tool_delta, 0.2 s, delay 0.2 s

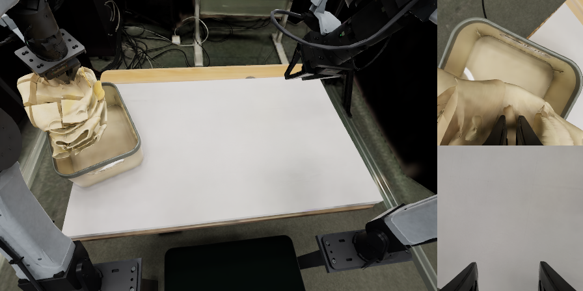R 191 319 391, -36 88 30, 92 28 29, 46. L -329 374 407, -22 96 18, 59 -2 81, 10. Camera 563, 5 84 53, 100 -6 0

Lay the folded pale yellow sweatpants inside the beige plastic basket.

R512451540513495501499 L492501543501493500490
